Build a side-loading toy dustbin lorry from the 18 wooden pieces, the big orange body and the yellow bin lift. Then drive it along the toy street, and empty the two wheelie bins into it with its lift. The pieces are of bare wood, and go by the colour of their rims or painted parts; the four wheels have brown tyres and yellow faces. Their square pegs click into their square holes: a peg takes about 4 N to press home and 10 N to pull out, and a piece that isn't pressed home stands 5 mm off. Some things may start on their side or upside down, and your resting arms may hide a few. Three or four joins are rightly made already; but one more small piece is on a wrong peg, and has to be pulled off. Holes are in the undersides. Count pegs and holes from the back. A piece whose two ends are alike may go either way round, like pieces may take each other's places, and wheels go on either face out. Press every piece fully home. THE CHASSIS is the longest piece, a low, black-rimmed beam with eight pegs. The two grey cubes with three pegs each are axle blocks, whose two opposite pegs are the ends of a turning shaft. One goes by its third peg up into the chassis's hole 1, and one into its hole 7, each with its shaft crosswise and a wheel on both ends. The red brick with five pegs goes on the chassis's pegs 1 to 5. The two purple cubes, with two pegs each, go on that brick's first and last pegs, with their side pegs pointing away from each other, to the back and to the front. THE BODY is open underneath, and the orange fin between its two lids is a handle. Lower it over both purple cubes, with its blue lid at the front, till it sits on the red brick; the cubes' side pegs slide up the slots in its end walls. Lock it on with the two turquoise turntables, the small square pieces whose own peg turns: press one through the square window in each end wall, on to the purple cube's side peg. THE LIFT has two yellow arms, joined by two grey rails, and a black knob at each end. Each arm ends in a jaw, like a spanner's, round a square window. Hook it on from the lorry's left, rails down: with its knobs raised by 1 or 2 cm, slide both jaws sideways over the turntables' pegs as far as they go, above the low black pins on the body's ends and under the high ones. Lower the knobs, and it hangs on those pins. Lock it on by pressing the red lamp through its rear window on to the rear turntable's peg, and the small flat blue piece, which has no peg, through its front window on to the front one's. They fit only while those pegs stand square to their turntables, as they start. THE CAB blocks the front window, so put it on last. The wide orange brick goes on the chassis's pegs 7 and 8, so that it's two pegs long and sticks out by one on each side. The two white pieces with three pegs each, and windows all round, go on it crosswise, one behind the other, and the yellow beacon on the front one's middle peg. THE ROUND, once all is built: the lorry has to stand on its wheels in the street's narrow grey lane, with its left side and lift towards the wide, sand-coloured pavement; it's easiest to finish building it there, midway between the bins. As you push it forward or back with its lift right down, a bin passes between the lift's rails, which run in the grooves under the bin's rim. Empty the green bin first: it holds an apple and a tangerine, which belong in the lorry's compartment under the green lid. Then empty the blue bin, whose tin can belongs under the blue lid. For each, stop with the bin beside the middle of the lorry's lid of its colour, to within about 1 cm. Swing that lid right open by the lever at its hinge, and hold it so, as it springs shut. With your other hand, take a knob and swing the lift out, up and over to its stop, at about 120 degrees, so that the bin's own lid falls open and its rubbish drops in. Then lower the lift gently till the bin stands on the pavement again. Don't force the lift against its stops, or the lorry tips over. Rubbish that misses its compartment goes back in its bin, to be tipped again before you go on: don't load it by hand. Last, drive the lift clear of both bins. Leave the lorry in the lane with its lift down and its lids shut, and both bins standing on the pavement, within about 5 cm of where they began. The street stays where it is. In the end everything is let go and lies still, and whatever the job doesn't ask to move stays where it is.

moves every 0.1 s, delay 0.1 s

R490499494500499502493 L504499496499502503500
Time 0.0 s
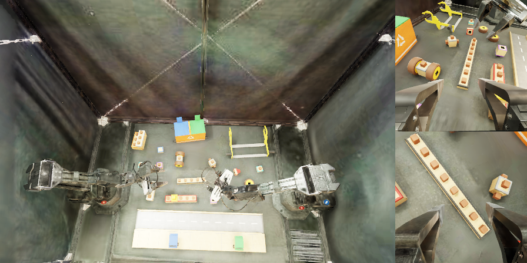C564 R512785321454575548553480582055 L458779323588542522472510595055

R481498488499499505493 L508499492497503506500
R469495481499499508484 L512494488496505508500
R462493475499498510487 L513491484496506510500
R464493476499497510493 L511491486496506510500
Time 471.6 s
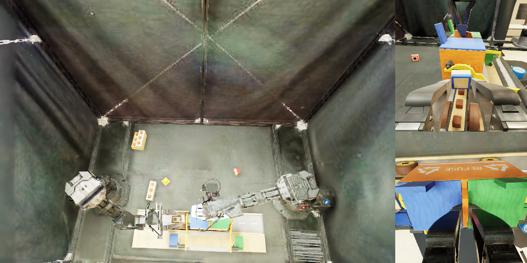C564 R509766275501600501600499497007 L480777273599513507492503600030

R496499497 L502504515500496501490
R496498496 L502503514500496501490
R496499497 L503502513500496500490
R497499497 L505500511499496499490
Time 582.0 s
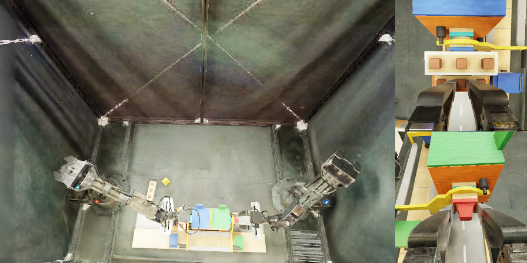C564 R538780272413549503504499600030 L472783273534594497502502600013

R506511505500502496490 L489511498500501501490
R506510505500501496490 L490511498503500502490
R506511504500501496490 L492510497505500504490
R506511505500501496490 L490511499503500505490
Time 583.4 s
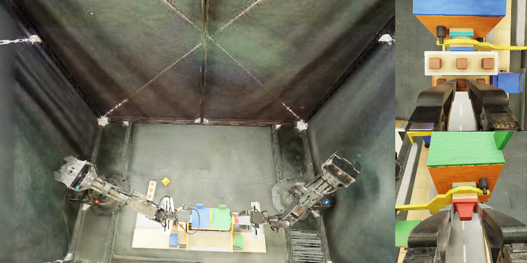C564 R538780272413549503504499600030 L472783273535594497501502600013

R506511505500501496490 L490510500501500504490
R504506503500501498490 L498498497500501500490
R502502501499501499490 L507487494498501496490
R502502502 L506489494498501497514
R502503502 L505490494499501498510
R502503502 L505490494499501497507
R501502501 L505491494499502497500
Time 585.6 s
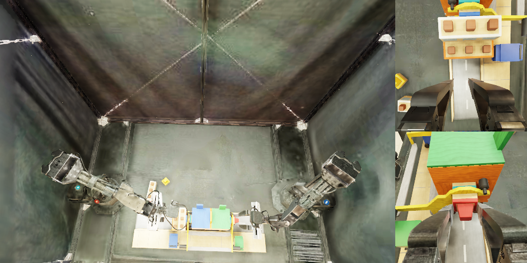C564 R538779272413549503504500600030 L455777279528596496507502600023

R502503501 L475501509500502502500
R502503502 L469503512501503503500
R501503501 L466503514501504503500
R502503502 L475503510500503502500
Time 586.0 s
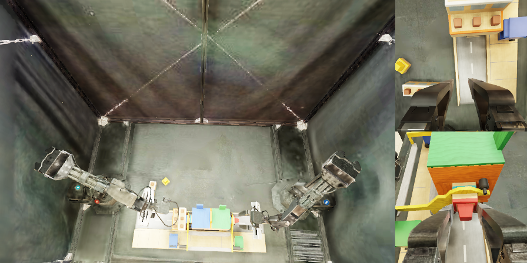C564 R538779272413549503504500600030 L445778283524597497510501600023

R502503502 L480504510500502502500
R502503502 L483504510
R502502502 L484504510500502501500
R502502501 L487504509501502501500
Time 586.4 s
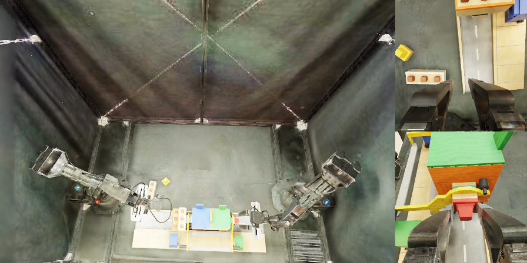C564 R538779272413549503504500600030 L438780287521598496511501599023

R502503502 L491503505
R502503502 L495504505
R502504501 L498505505
R502503501 L501505506
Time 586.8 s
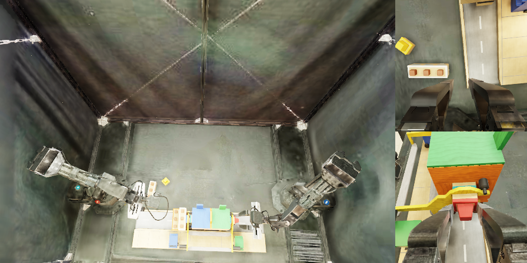C564 R538779272413549503504500600030 L435781290520598497512501599023

R502503502 L502504505
R501503503 L501504505
R502503502 L501504505499501499500
R502503502 L501504503
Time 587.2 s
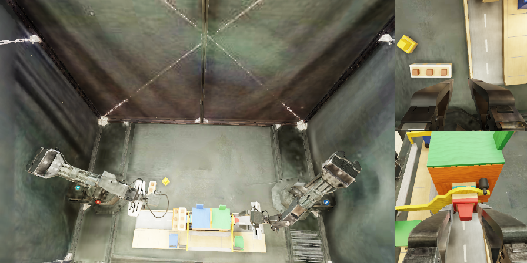C564 R538779272413549503504500600030 L435783292520598497512501599023

R502504502 L501501500
R502503502 L502500498
R502503502 L502500498
R502503501 L502500498
R501502501 L501500498
R502503502 L502500498
R501502501 L501500498
R501503502 L502500498
R502503501 L502500498
R502503503 L501500498
R502503502
R501503502 L502500498
R501502501 L502500499
R502504502 L502499499
R501503502 L502499498
R502503502 L501500498
R501502501
R502503501 L502499499
R502504502
R502503501 L502500498
R501502501 L501501498
R502503502
R502503502 L502500498
R501503501 L502499498
R502503502 L502503508
R501502503 L502507517
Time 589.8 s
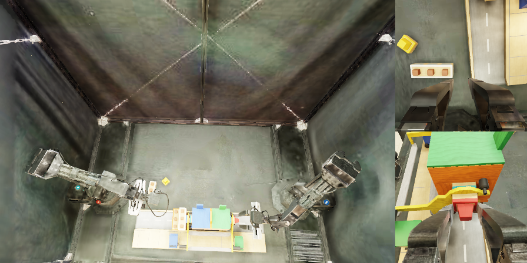C564 R538779272413549503504500600030 L435784293520598496513501599023

R502503503 L503511528500500500500
R502503502 L502514532
R502503502 L503516533
R502503502 L502516528500499501500
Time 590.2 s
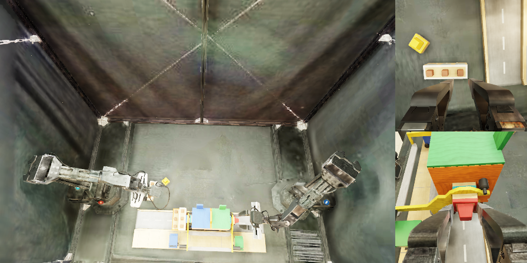C564 R538779272413549503504500600030 L435788304520598496514501599023

R502503502 L503511518
R501502502 L503513508
R501502502 L504515501500502500500
R502503502 L504513499
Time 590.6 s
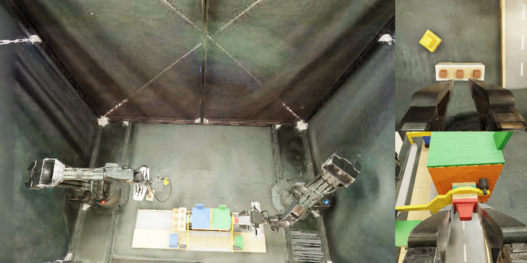C564 R538779272413549503504500600030 L436793309519598496513502599023

R501503503 L504512498
R502503501 L504510498
R502504502 L503510497
R502503502 L502506497
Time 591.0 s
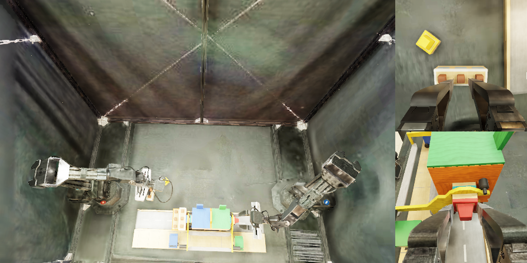C564 R538779272413549503504500600030 L437796309519598496512501599023

R502503502 L502506497
R501503502 L502508497
R502502501 L502510497
R502503502 L502508497
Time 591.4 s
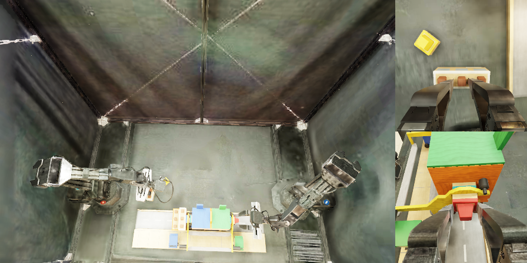C564 R538779272413549503504500600030 L437798309519598496512501599022

R501503502 L501505497
R501502501 L501504497
R501503501 L500504497
R501503502 L500504497
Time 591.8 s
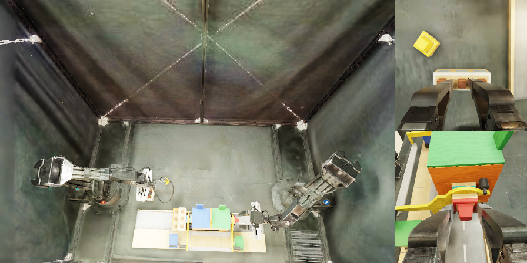C564 R538779272413549503504500600030 L438798309520598496512501599022

R502504501 L499505497500502500478
R502503502 L500504497500502500478
R502503502 L499501499501502500488
R502504502 L498501498501502500488
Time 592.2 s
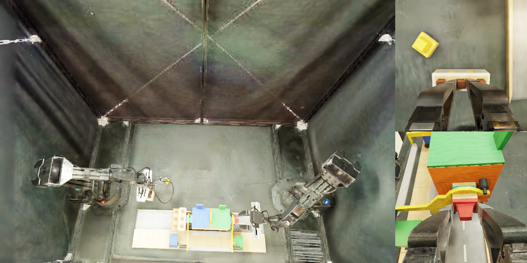C564 R538779272413549503504500600030 L438798309520598496512502599013

R502503502 L499501499501501500488
R502503501 L499502499
R502503501 L499502499
R501502501 L500501499
R501503502 L499502499
R501503502 L499502498
R502503502 L499502499
R502503502
R501503503 L500501498
R502503501 L499502498
R502503501 L499502498
R501503502 L499502498
R502503502 L499501498
R502503502 L500501499
R501502502 L499502498
R502503502 L499502498
R501503503 L500501498
R502503502
R502503502 L500501498
R501503502 L499502498
R502503502 L499502498
R502504502 L500501498
R502503502 L499502498
R502503501 L499502498
R501503502
R502503502 L500501498
R502504502 L502488498
R502503502 L504474499501502498490
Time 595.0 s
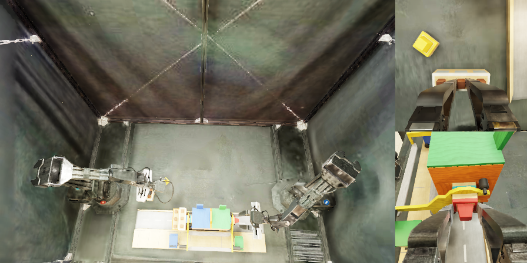C564 R538779272413549503504500600030 L437798309519598497513501599013

R502503503 L514462490501501496490
R502503502 L521459480501499495490
R501503501 L525463471501500495490
R501502502 L527469468501500495490
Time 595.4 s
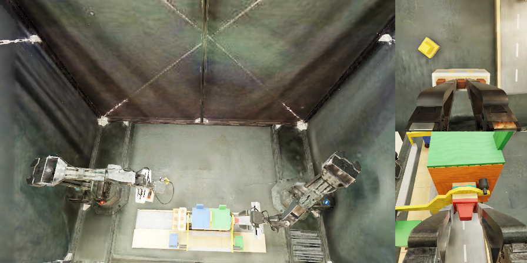C564 R538779272413549503504500600030 L441787304521598498510500599013

R501503501 L527473468501500496490
R502504501 L522479477501500497490
R501502502 L526474470501499496490
R502504502 L533466461502498494490
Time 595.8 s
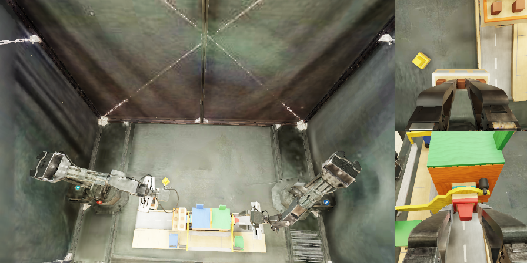C564 R538779272413549503504500600030 L448780295523597501507498600013

R502504502 L539460450502499493490
R502503502 L539459449502499493490
R502503503 L534466459501499494490
R502503502 L526474469501500495490
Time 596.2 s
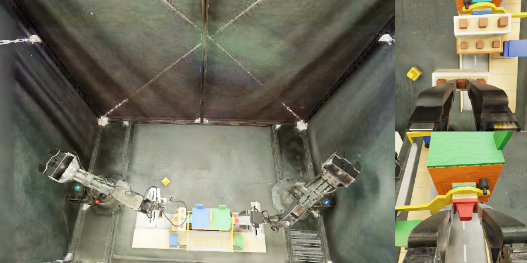C564 R538779272413549503504500600030 L459769279528596504504495600013

R502503502 L520481478500499496490
R501503502 L516484482500500497490
R502503502 L514485485500500496490
R501502501 L512491488499500497490
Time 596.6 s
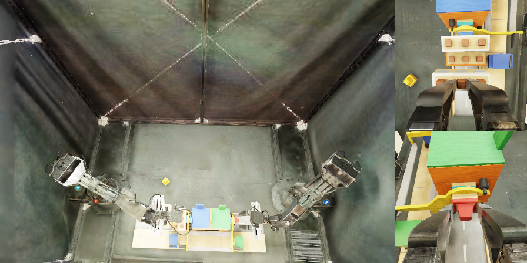C564 R538779272413549503504500600030 L464766274529595506502493600013

R501503502 L511496492499500497490
R502503502 L512497494499500497490
R502503502 L511497495499500497490
R502503502 L511497496499500497490
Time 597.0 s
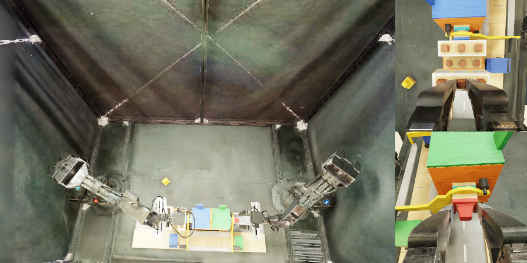C564 R538779272413549503504500600030 L466767273529595506502493600013

R502503502 L512497495499500496490
R501502501 L510495496499500497490
R501503501 L508493497499500497490
R502503502 L506491497498500497490
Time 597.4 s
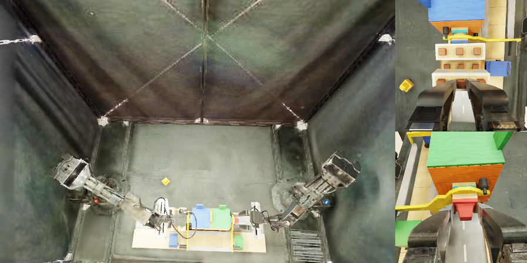C564 R538779272413549503504500600030 L467769272530595506502493600013

R502503502 L506491498498500497490
R502503502 L505492498499500497490
R502503502 L506491498499500497490
R501503502 L505492498499500497490
R502503501 L505491497499500497490
R502503502 L506491498499500497490
R502504502 L506492498
R501503501 L505492498499500497490
R502503502 L506491498499501497490
R501503502 L506490497499500497490
R501503502 L505491498499500497490
R501502501 L505492498499500497490
R501502502 L505491498499500497490
R502503502 L505492498499500497490
R501502502 L505492498499500497490
R501502501 L505491498499500497490
R501502501 L505492498499500497490
R501502501 L505491497499500497490
R501502503 L505492498499500497490
R502503502 L505492497499500497490
R502503501 L505492498
R501503502 L505492497499501497490
R501503502 L505492498498500497490
R501503501 L509492496498501497490
R502503502 L513492495498501497490
R502503502 L512496496
R502503502 L509500499499500498490
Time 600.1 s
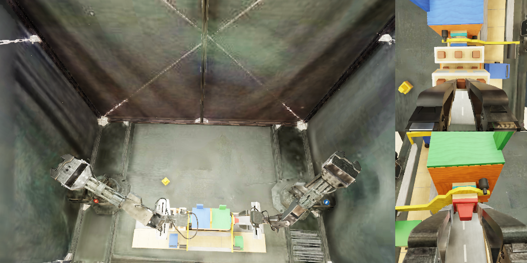C564 R538779272413549503504500600030 L469769272530595506502493600013

R501502501 L506501499
R502503502 L505501499
R502504503 L503502500
R503506502 L501503500
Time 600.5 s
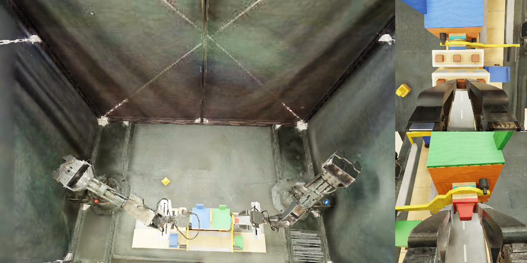C564 R538779272413549503504500600030 L470771271530595505502494600013

R503506500500500498490 L501502505500499499490
R503504496500498498490 L503499508501499499490
R504505496 L505498510
R503503495 L507497514
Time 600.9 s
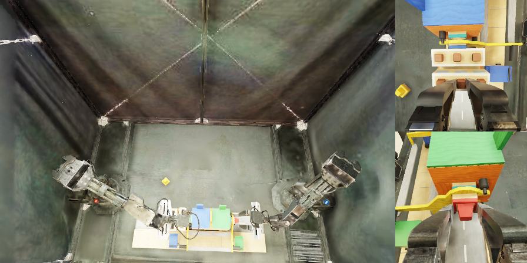C564 R538779272413549503504500600030 L470772272530595505503494600013

R503503496 L507497514499498498490
R502503496 L505496511497498498490
R502503496 L503496508
R502504496 L504496508
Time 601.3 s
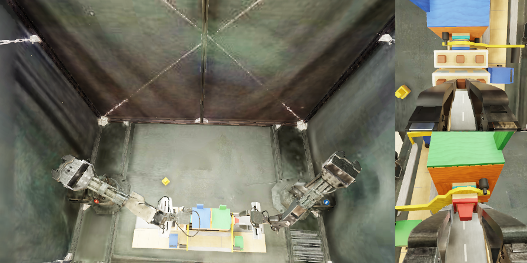C564 R538779272413549503504500600030 L471772273530595503502496600013

R501503497 L505495507498500498490
R501504500500500499490 L506496507496500498490
R501504502 L507496502496500498490
R502505503500501498490 L508496499497500498490
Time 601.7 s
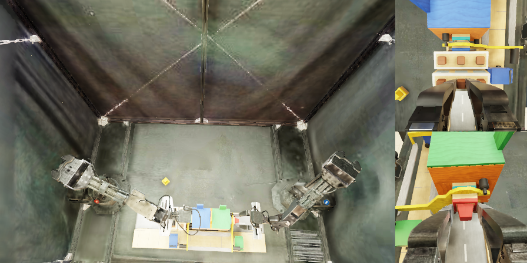C564 R538779272413549503504500600030 L472773274530595500502500600013

R502506503 L507496498
R502506503 L507495498
R502506503 L506493499499500497490
R502505501 L506494500499500497490
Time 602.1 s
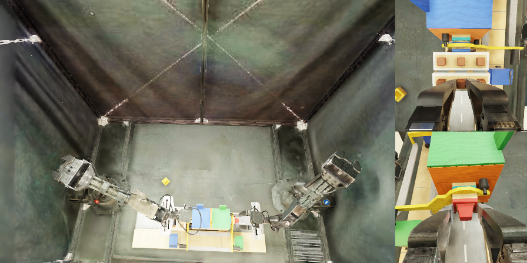C564 R538779272413549503504500600030 L472774274529596499502500600013

R502504501500500498490 L505496502
R502504501 L505495502499499497490
R502505501 L504496501
R504506501 L504495500500500501490
R505508501501500498490 L504494498499500505490
R505509504501500497490 L504495497499500507490
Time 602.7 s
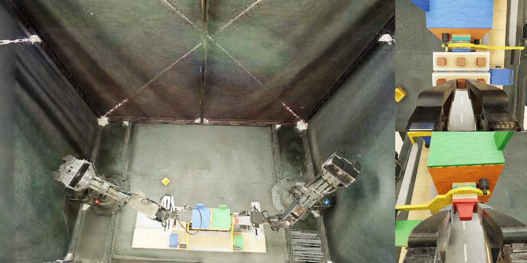C564 R538779272413549503504500600030 L472774274527596499502500600013

R504508506501501497490 L503495495498500506490
R504509505501501497490 L502494496499500503490
R505509505 L502494497
R505509504500501497490 L502494497
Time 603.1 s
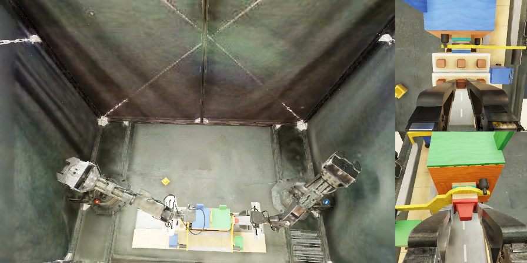C564 R538779272413549503504500600030 L472774274521598499501500600013

R504508505 L501495496
R504508505 L502495497
R504508504 L502494496
R504509505501501497490 L502495497
R505509505501501497490 L501495496
R504507505 L502494496
R504508504 L503493497
R505509504 L502494497
R504509505500501497490 L502494496
R505509504 L502494497
R504508504 L501495497
R504509505501501497490 L502494496
R504508504 L502494496
R505508505500501497490 L502495496
R504508504 L502494496
R504509504500501497490 L502494498
R504508505501501497490 L502494496
R505509505501501497490 L502495497
R505509504 L502494497
R505509505500501497490 L502494497
R505508505 L502494497
R505509505501501497490 L502494497
R505510504500501497490 L499501498499500500490
R505511505501501496490 L496506498499500502490
R505509504501501497490 L495507498
R505510505501501497490 L493509499
R505511505500501496490 L492510500498500500490
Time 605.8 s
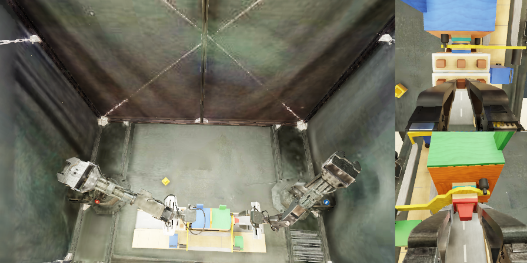C564 R538779272413549503504500600030 L472774274521598499501501600013

R506510505500501496490 L490511501
R505509504500501497490 L493511500498500506490
R506511505501501497490 L495513500500500512490
R505510505501501497490 L494512498504501511490
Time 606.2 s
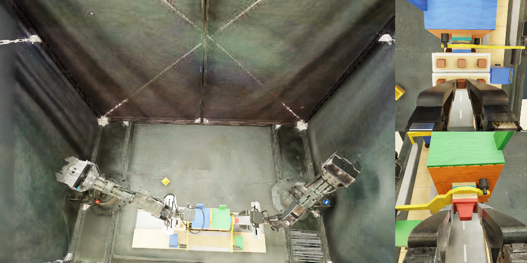C564 R538779272413549503504500600030 L472775274519598497501503600013

R506510505501501497490 L493508498509502507490
R506510504501501496490 L491509500505501503490
R505510504500501497490 L490510500500500500490
R506511505500501496490 L490510500
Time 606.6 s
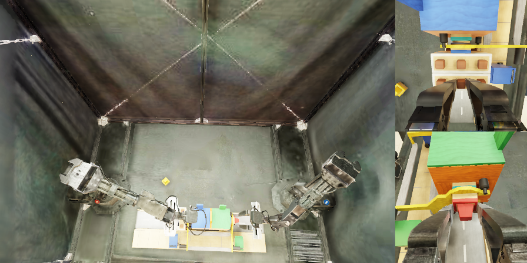C564 R538780272413549503504500600030 L472775274518598500502500600013

R506510504500501497490 L490510499
R506510505501501496490 L490510500500500504490
R505510505500501497490 L489511500501500505490
R506511504501501496490 L490509500500500504490
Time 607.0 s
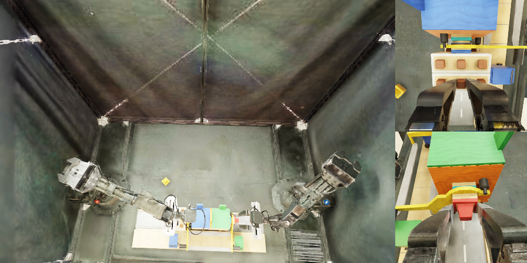C564 R538780272413549503504500600030 L472775274520598499502501600013

R505510505501501496490 L491509501501500504490
R506510505501501496490 L490510500501500504490
R505509505500501497490 L490510500500500504490
R506510504500501496490 L490509501501500504490
R506510504500501497490 L490510500501500505490
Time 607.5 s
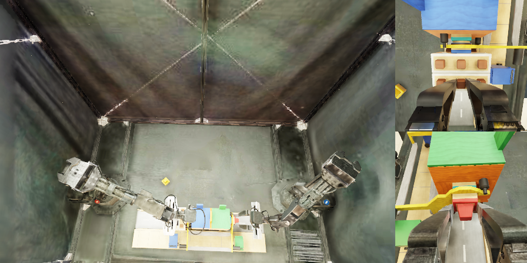C564 R538780272413549503503499600030 L472775274520598499502501600013

R503506503499501498490 L498498499499500500490
R501500501499501500490 L506485497498501496490
R502502502 L505487497499501497514
R502503502 L504489496499501497510
R502503501 L504489497499501497507
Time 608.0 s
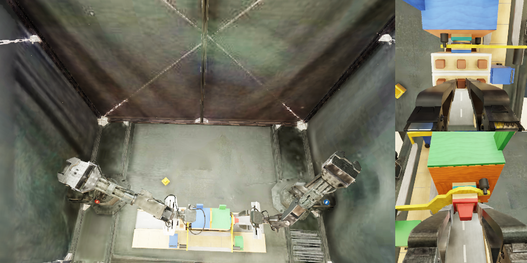C564 R538779272413549503503500600030 L472775274519598499501501600022

R502503502 L505488496498500496500
R502503502 L505488496498500496500
R501503502 L505488496498501497500
R502503502 L505488496498501497500
R502503502 L505489497499501497500
R502503501 L505489497499500497500
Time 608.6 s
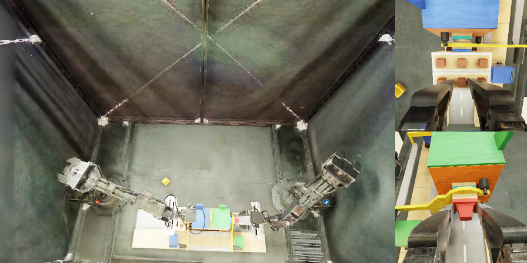C564 R538779272413549503504500600030 L472775274519598499501501600022

R502503501 L506488496498501496500
R502503502 L501479496499501497500
R502503501 L497468494498501497500
R502503502 L490471507498494497500
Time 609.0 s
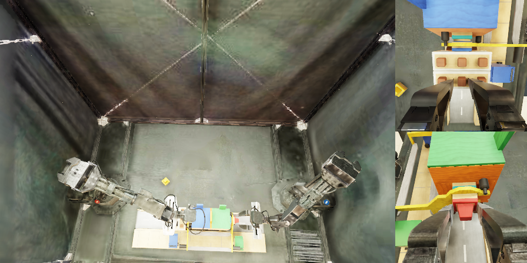C564 R538779272413549503504500600030 L471773274518598499501501600022

R502503502 L485480519499488496500
R501503502 L488488517499491497500
R501503502 L487496524500489498505
R502503502 L484501529500485498505
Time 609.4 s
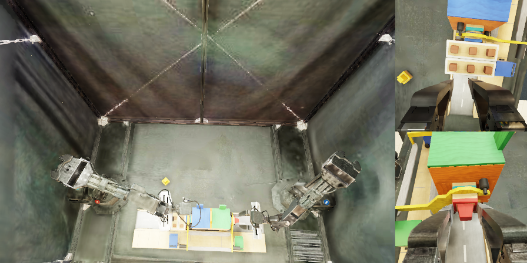C564 R538779272413549503504500600030 L466770279519598501490501599024

R502503502 L487501525499487498500
R501502502 L487501527499486497500
R502504503 L484503530500484497500
R501502501 L487502525500487498500
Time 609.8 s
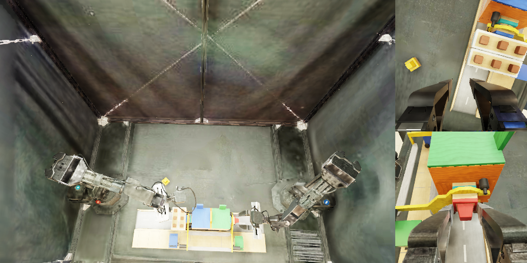C564 R538779272413549503504500600030 L460772290519598505471501596027

R502503502 L486502526500487498507
R501503502 L484504530500484498507
R502503502 L487502526500486498500
R502503502 L486504527500486498500
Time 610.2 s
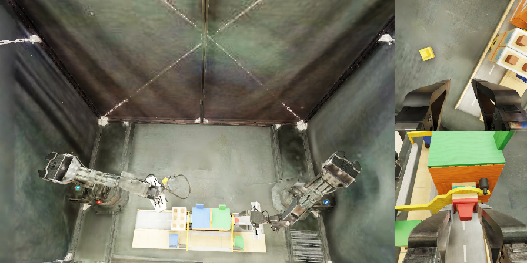C564 R538779272413549503504500600030 L455775299517598508454501589033

R502504502 L484505529500485498500
R502503502 L487503526500487498500
R502503501 L487504527500486498507
R502503501 L483507529500484499507
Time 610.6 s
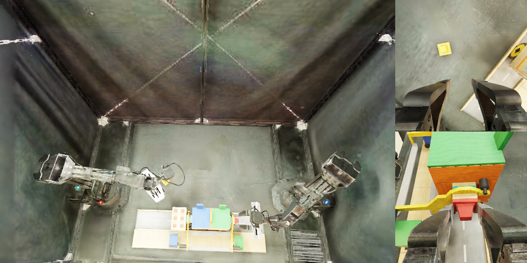C564 R538779272413549503504500600030 L449777308516598511440501580036

R501503502 L486505525500486499500
R502503502 L492512517500492499500
R502503502 L499517509500497499500
R502503502 L501519506
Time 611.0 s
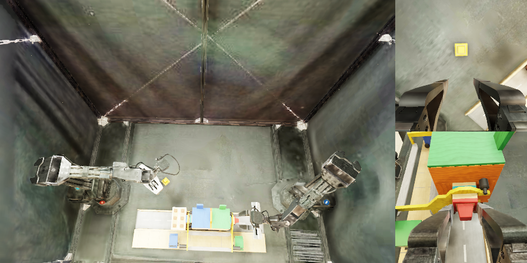C564 R538779272413549503504500600030 L445781315515598512431501572040

R502503502 L501517505501498500500
R501502501 L501512504
R502503501 L503509504
R502503502 L504508504
